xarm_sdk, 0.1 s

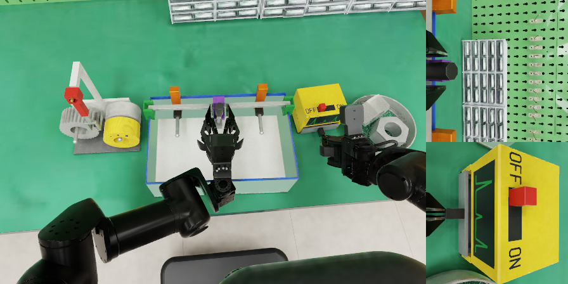R 506 -317 22, 64 3 -77, 5 -100 0, 3. L 552 0 177, 100 -8 -3, -8 -100 1, 35. Camera 151 58 862, 41 -4 -91, -10 -99 0
right.set_servo_cartesian([505.6, -317.3, 21.6, -179.9, -40.1, 2.9])
right.set_gripper_position(20)
left.set_servo_cartesian([551.7, 0.1, 176.7, 157.2, -88.2, 18.4])
left.set_gripper_position(278)

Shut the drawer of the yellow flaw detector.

right.set_servo_cartesian([495.6, -317.4, 47.2, -179.7, -40.2, 2.8])
right.set_gripper_position(8)
left.set_servo_cartesian([523.1, 3.5, 178.1, 153.7, -88.3, 22.0])
left.set_gripper_position(286)
